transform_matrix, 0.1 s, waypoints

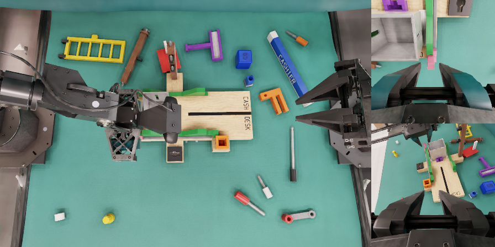R -2 -208 215, 1 83 -56, 97 -14 -20, 24. L -18 141 76, 0 0 -100, -100 -1 0, 34. Camera -130 10 673, 22 0 -98, 0 -100 0
right matrix: 0.244 0.970 0.006 -0.002 0.543 -0.142 0.828 -0.208 0.804 -0.198 -0.561 0.215; gripper: 0.024
left matrix: 0.012 -1.000 0.000 -0.018 -1.000 -0.012 0.004 0.141 -0.004 0.000 -1.000 0.076; gripper: 0.034

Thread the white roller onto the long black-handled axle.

right matrix: 0.477 0.876 -0.067 -0.031 0.672 -0.315 0.670 -0.209 0.566 -0.365 -0.739 0.187
left matrix: 0.018 -1.000 0.001 -0.019 -1.000 -0.018 -0.008 0.133 0.008 -0.001 -1.000 0.093; gripper: 0.035
